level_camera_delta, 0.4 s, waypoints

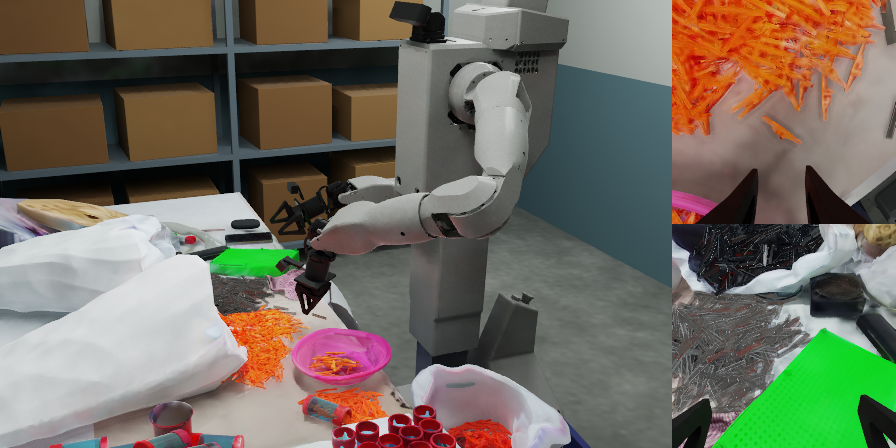R -174 741 2016, -88 37 -31, -34 -2 94, 89. L -69 813 1617, -21 98 7, 45 3 89, 30. Camera 897, 0 34 94, 100 0 0

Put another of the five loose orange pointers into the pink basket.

R499500503500500500499 L489540557502499498501
